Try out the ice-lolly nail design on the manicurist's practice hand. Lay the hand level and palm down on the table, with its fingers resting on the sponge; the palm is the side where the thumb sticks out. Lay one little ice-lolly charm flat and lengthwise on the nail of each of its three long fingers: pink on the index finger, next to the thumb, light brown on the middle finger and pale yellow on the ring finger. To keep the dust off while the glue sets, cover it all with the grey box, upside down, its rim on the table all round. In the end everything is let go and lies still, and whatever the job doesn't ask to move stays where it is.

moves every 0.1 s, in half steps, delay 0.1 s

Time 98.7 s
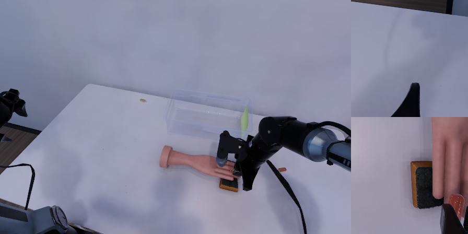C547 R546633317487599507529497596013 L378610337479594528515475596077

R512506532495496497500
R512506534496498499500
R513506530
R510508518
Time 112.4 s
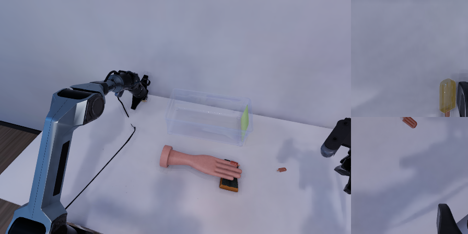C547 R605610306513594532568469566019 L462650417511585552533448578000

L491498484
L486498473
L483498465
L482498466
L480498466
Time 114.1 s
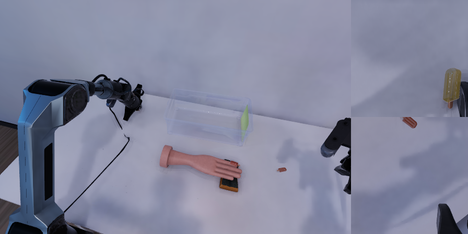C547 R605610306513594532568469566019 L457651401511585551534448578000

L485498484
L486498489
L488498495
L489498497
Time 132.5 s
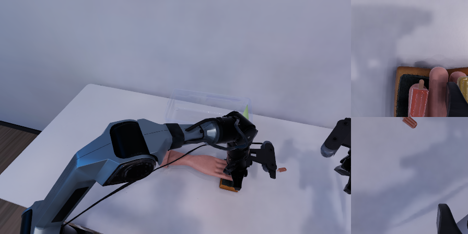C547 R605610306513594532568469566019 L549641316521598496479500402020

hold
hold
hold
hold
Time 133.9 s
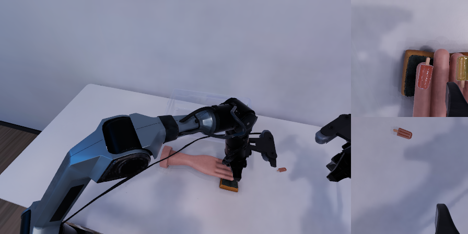C547 R603613310510595528589479540024 L545631321521598497485500401020

R492514515497530511500 L444458552506484498500
R492514515497530511500 L438464552504484499500
R492514515497532511500 L434464553506484498500
R495510510496522507500 L456472536506490498500
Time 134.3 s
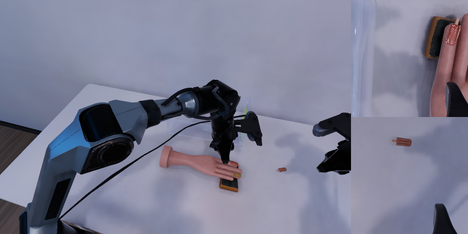C547 R602615311509596526596485524024 L535625330521598500494501400020

R495510510496522507500 L456472536506490498500
R493512512496524507500 L449470538506486498500
R492514515497528509500 L436466544508484498500
R495510510496520507500 L452472535507488496500
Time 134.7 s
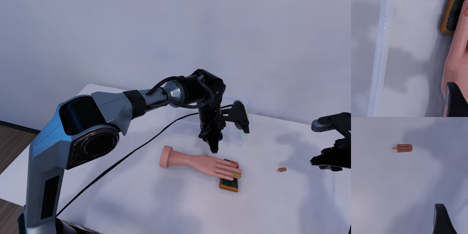C547 R601616313508597524599490511024 L527621335521598503502503400020

R495510510496520507505 L449474534507488496500
R493512511496524507505 L443474533507486496500
R491514513497530509500 L434470536508484498500
R495512510495522506500 L452474529508488498500
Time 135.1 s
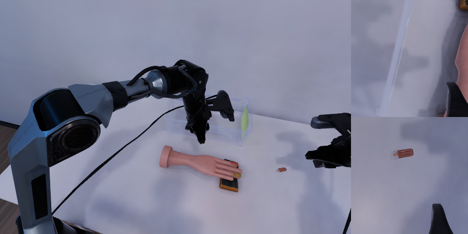C547 R600618314507597521600494497029 L517617341521598506510504401020

R493512511495522506500 L448476528508488498500
R491512511496524507500 L439476526508486498500
R491516513496528507500 L426472526508484498500
R495512510495520506500 L448478522508488498500
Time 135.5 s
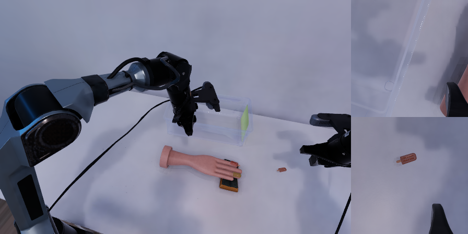C547 R599620316506598519599498484029 L507613345520597510518506402020

R495512510495520506500 L446478520508488498500
R493512511495524506500 L436480517508486498500
R491516511496530507500 L423476516508482498500
R492512509495522506500 L444482516508486498500
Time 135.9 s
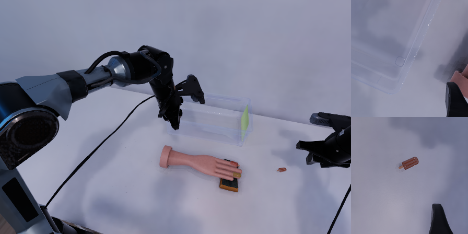C547 R598622317505598517595501470029 L496610347519597513526508404020

R494512508495522506505 L441482513508486498500
R492514509495524506505 L434482509508484498500
R489516512493528506500 L421480507508482500500
R490512509495520504500 L442484507508488500500
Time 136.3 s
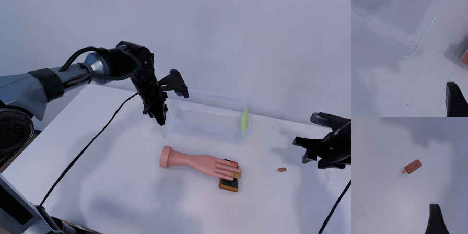C547 R597623318504599515590503457033 L485607348518597517535510407020

R492512509495522504500 L440486503508486500500
R492514509495524504500 L431488500508484500500
R493518511493528506500 L420486497508482500500
R494514508495520504500 L442488501508486500500
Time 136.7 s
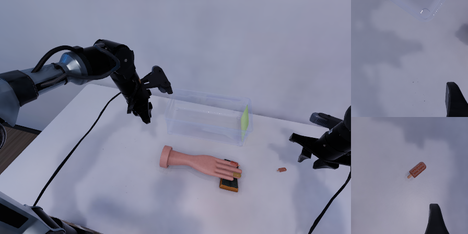C547 R596625319503599513584505445033 L474605348516597521544512411020

R493514506495522504500 L443490496508486500500
R490514507495524504500 L435492490508484500500
R490516509493530504500 L420492484508480500500
R492512507495520504500 L443494490508486500500
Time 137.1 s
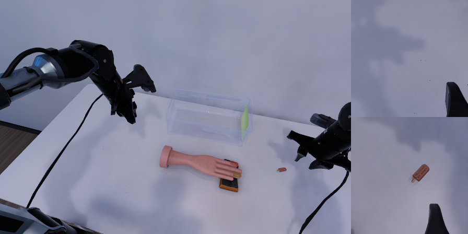C547 R595627321502599511575506434033 L463604346514596524552514416020

R492514507495522504505 L444496485509486502500
R492516507495524504505 L436498479509484502500
R488518510493530504500 L421498473509480502500
R492514507494520502500 L443498483507484502500
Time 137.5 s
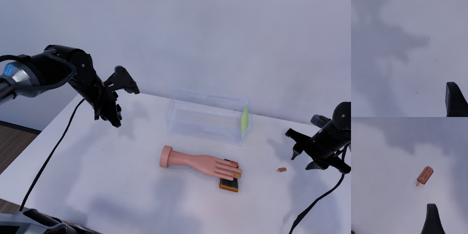C547 R594629322502600510567506426037 L454604343511596527559515421020

R490516507494524502500 L446500480507484502500
R490518507492530502500 L440504472509482503500
R490518507492530502500 L440504472509482503500
R488520508492534502500 L449504475507486504500
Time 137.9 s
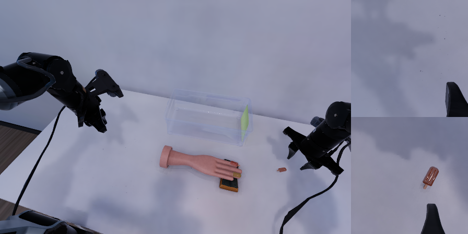C547 R592632323501600507552505415037 L442604338506595530568518429020

R488524508490540503500 L461504480507488502500
R486532508490542503505 L476502488506494500500
R485536506490542503505 L489502497506498500500
R489538505492530500500 L497500503
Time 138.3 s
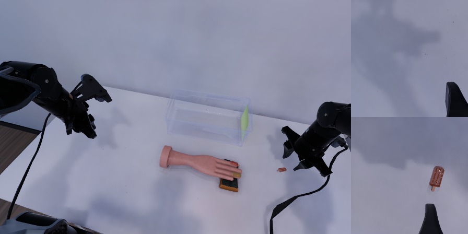C547 R590636324500600503532503405042 L438604335504595532572519433020

R493534504494520500500
R495530506498510499500
R498524507498506499500
R497520505
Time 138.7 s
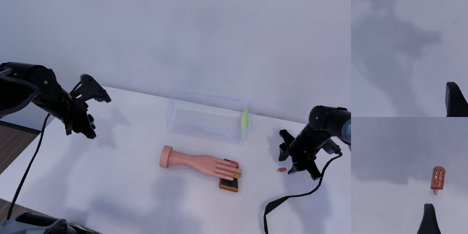C547 R589640324499600500522500403042 L438604335504594533572520433020

R499522502
R499522502
R499524502
R498520501
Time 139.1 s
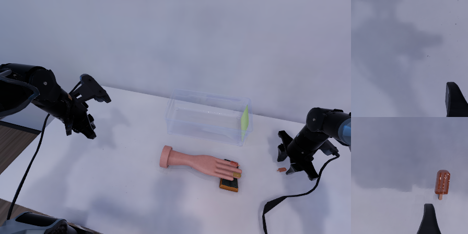C547 R589642325499600500522500402042 L438604335504594534571521433020

R499516496
R498512494
R498512494
R499510496
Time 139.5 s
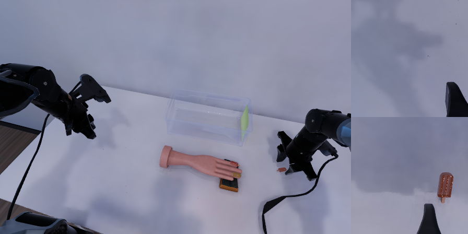C547 R589643325499600500521500402042 L438604335504594534571521433020

R499510496
R499508496
R499506498
hold
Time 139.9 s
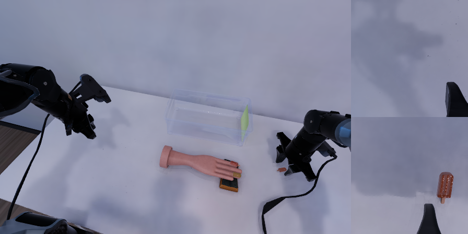C547 R589644325500600499522499402042 L438604335504594534571521433020

hold
hold
hold
R498504501500502500495
R497510503500504500495
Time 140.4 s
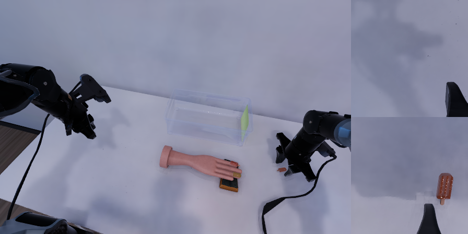C547 R589645325500600499522499402040 L438604335504594534571521433020

R497516505500504500495
R497518505501504502495
R497514505502504501495
R497514503502502499495
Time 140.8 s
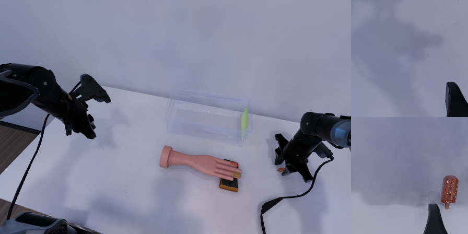C547 R589647325500600499520499402033 L438604335504594534571521433020

R498516501500502500495
R498514501
R500516500
R500516500
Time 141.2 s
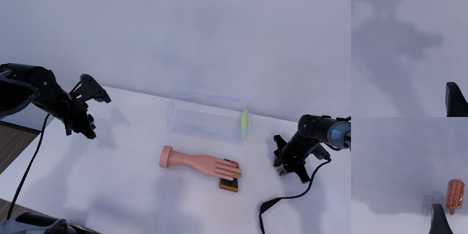C547 R588649325500600499519499402028 L438604335504594534571521433020

R500512500
R500512500
R500514500
R500514500
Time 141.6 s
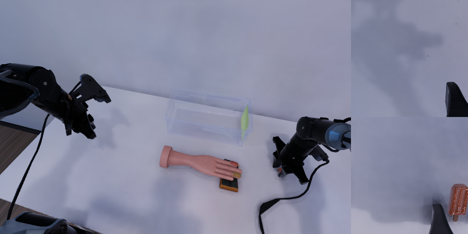C547 R588651325500600499519499402028 L438604335504594534571521433020

R500500500
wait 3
R500500500
R500498500
R500498500500500500495
R500498500500500500495
R500498500500500500495
R500498500500500500495
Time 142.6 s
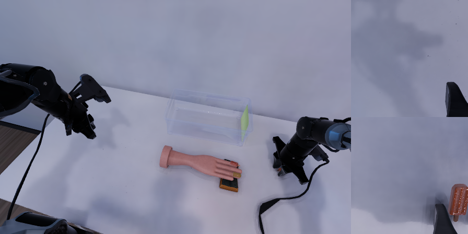C547 R588651325500600499519499402023 L438604335504594534571521433020

R500498500500500500495
R500498500500500500495
R500498500500500500495
R500498500500500500495
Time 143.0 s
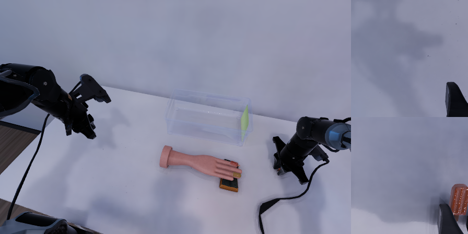C547 R588651325500600499519499402016 L438604335504594534571521433020

R500498500500500500495
hold
hold
hold
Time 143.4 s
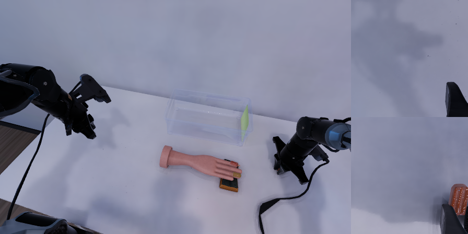C547 R588651325500600499519499402013 L438604335504594534571521433020

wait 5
R501492502
R500486500
R500472500
R498456501500496500500
R494452502500488500500
R490454503500480500500
R486466502502466499500
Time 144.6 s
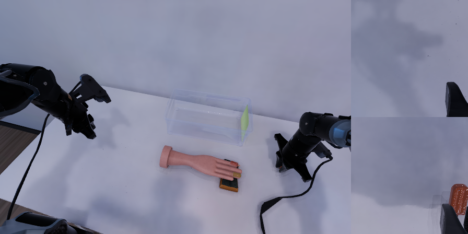C547 R588645325500600499523499403013 L438604335504594534571521433020

R482476501502456499500
R479484500500452500500
R477488499500450500500
R476488497500448500500
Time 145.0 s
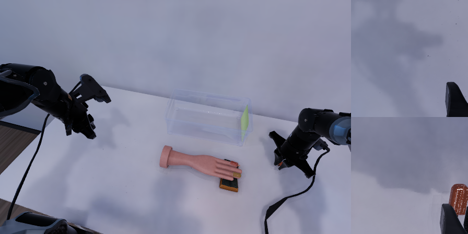C547 R585643326500600500545500411013 L438604335504594534571521433020

R476486497500448500500
R476488497499448498500
R477490492498450499500
R477490492498450499500
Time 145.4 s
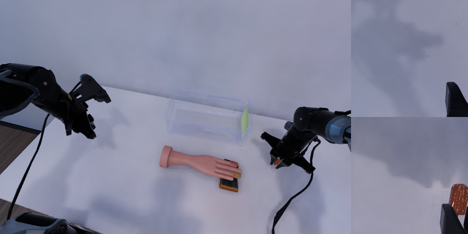C547 R581642326500600501568500426013 L438604335504594534571521433020

R479490492498448501500
R479492492498448501500
R479492492500448500500
R476492490500450500500
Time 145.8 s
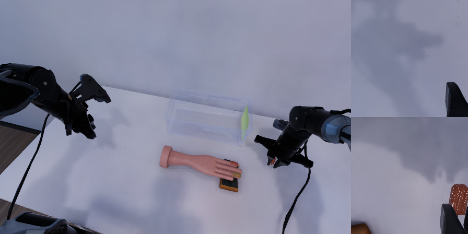C547 R578641326500600500585500448013 L438604335504594534571521433020

R475490493500448500500
R476490495500448500500
R477490494500448500500
R477490492498450499500
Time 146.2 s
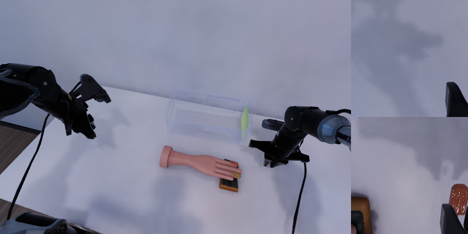C547 R574640325500600501596500473013 L438604335504594534571521433020

R476490490498450499500
R476490490498450501500
R479490492500448500500
R479490492500448500500
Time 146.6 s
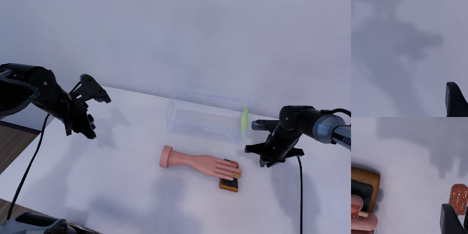C547 R571639324500600500600500500013 L438604335504594534571521433020

R478490490500448500500
R478490490500448500500
R478490490500448500500
R478492490498450501500
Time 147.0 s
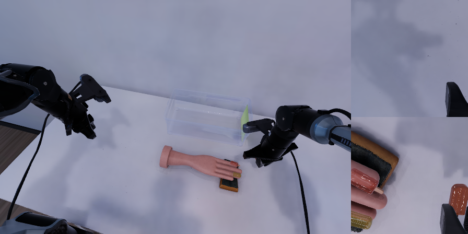C547 R567638324500600501596500528013 L438604335504594534571521433020

R478492490498450499500
R478490488498450499500
R476490490500448500500
R479488492500448500500
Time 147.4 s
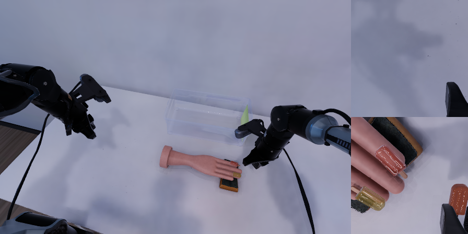C547 R564637323500600500585500553013 L438604335504594534571521433020

R480490489500448500500
R480490487500448500500
R480490487500448500500
R478490488500448500500
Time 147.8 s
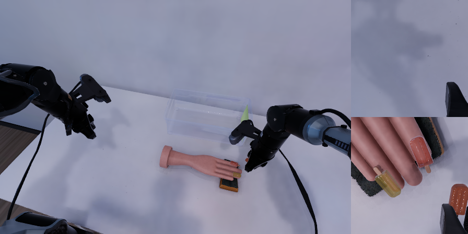C547 R561636322500600501567499574013 L438604335504594534571521433020

R480492487500450500500
R480492487498450499500
R480492487498450499500
R482496489498452501500
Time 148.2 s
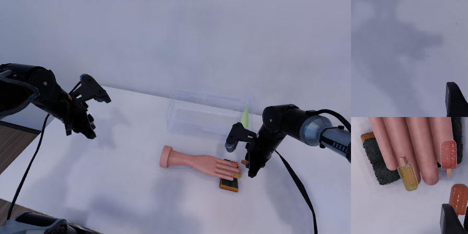C547 R558636320500600500545500589013 L438604335504594534571521433020

R483500491500456500500
R488506493500468500500
R490512495500480500500
R494514495500488500500
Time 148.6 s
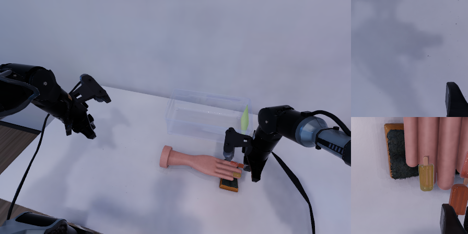C547 R556636319500600500527500596013 L438604335504594534571521433020

R495514497500492500500
R498518499500494500500
R498522499
R499520498
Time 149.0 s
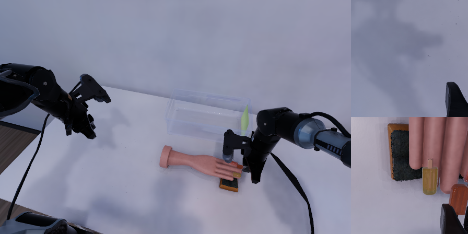C547 R555638319500600500525500597013 L438604335504594534571521433020

R499514496
R499508496
R499506498
R499506498
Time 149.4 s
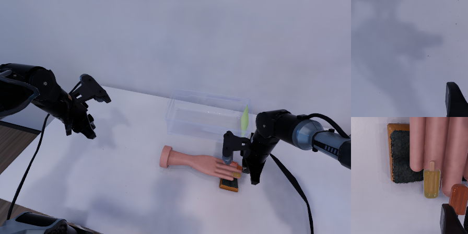C547 R555639319500600500525500597013 L438604335504594534571521433020

R499506498
R499506498
R499504498
hold
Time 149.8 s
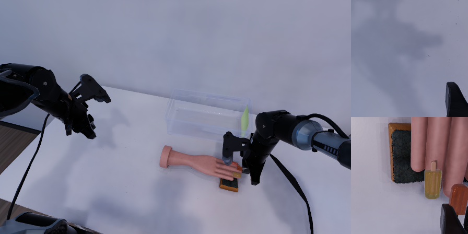C547 R555639319500600500524500597013 L438604335504594534571521433020

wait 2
R498504501
R498506501
R500508500
R502510499
R500510500
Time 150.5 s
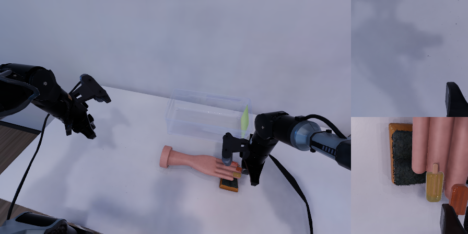C547 R555641319500600500523500597013 L438604335504594534571521433020

R501508502
R501504502
hold
hold
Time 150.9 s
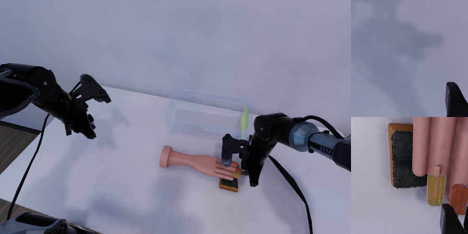C547 R555642319500600500523500597013 L438604335504594534571521433020

hold
R502500499501500502506
R502500499501500502506
hold
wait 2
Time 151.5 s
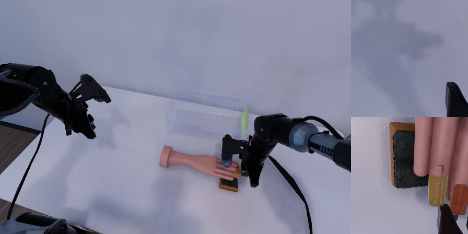C547 R555642319500600500522500597018 L438604335504594534571521433020

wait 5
R502496501 L507504504498502499500
R504492501 L515506508494506495500
R506478500 L531514520488512489495
R508466500 L549522531482518482495
R511446507501504504495 L566528539478522475500
R513430517503508510495 L573532541477526471500
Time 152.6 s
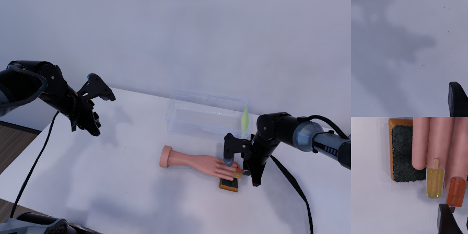C547 R557639319499600500523500597016 L443607340513596527566512426015

R511442516502506508495 L554522528483518478500
R511438524505508515495 L550520527486516479500
R513432531506510521495 L551520531487516477500
R515430535507510523495 L551522533487518477500
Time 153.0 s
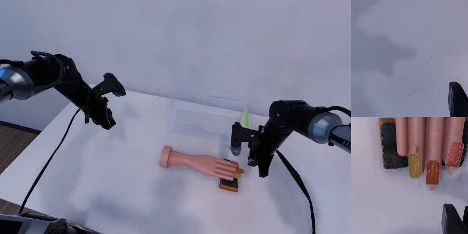C547 R559629323491600503528500596007 L452611345526595517558499418015

R514428542509510529495 L557526537488520472495
R514432546510510533500 L563528544488520468495
R511448536508508527500 L552522535490516474500
R508468539507508529500 L553524539491514471500
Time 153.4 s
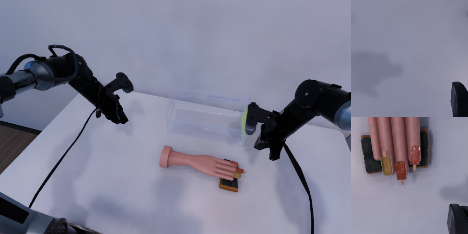C547 R562618331476597511536498593000 L460616352540591509548487413010

R507488544505508532500 L557526544493516469500
R503496539504506528500 L549522538493514471500
R509500543507508529500 L550524542495512468500
R510504549508510533500 L552528547498512465500
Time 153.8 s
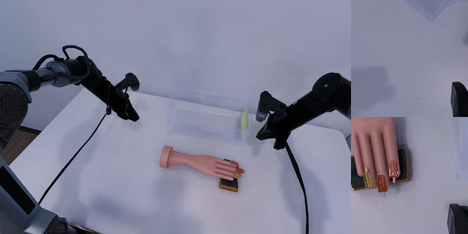C547 R564617336464592515540501592000 L467620358552586504540480411010

R509502543507510529500 L544524543499510469500
R516502547509512529500 L545528545501510466500
R522500554513512530500 L544530552502510464500
R521498550512510526500 L539526547503508468500
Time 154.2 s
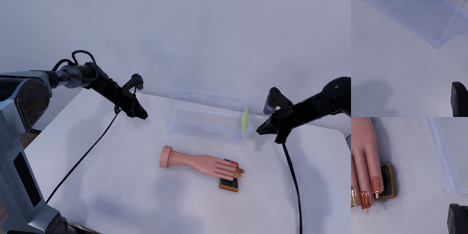C547 R567619344449583522546505588000 L474627367566575501530474408010

R526506553514512527500 L538530549504506465495
R527512557515514529500 L537534554508504464495
R524512551514512525500 L533530549507502467500
R524528553512512526500 L528528546507500469496
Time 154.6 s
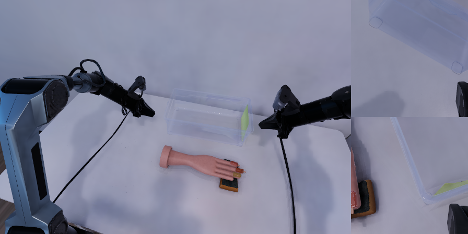C547 R571621351440574530552507585000 L479633374576565501525473407001

R523542556512510528500 L524526545508500471500
R519548551512510528500 L521524542509500472500
R519550542511510524500 L515518531506500477500
R515542535510508518500 L510508520505500482500
